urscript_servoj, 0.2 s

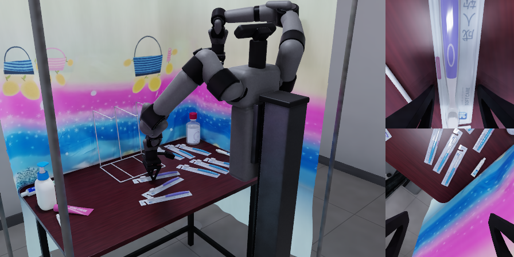R joints -116 48 -87 -97 83 81 -31, 361 -169 472, 4 0 -100, 67 -74 2, 89. L joints -35 29 -61 -75 -33 19 -60, 456 143 14, 0 0 -100, -95 30 0, 47. Camera -844 991 811, 72 -61 -34, -65 -76 0
servoj([-2.0229, 0.8294, -1.5202, -1.6873, 1.4431, 1.4122, -0.5326]) # right
rq_move(3) # right
servoj([-0.6142, 0.5092, -1.0699, -1.3115, -0.5696, 0.3286, -1.0500]) # left
rq_move(123) # left

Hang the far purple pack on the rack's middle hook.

servoj([-0.6090, 0.5021, -1.0663, -1.2991, -0.5746, 0.3228, -1.0463]) # left
rq_move(124) # left
